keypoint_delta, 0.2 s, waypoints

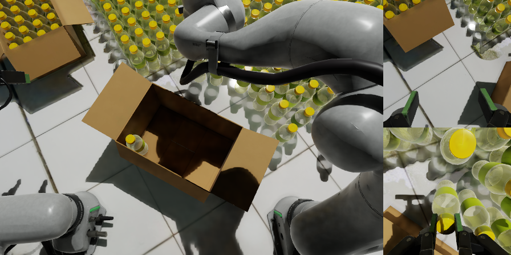R 5 755 483, 0 100 0, 96 0 29, 30. L -486 556 296, 3 90 44, 100 -4 1, 90. Camera 925, -3 96 28, 100 3 0

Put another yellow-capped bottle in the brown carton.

R500427499528499508471499491
